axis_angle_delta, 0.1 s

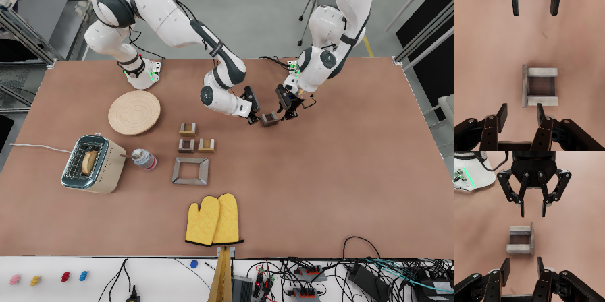R 331 172 128, -19 65 -73, 96 29 1, 44. L 310 310 96, 7 -24 -97, -96 -26 0, 48. Camera 828 28 931, -35 -1 -94, 0 100 -1

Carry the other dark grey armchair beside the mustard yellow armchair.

right position: 0.6 2.6 -2.5; rotation: 0.63 0.43 -0.65 2.4; gripper: 4.4
left gripper: 4.8
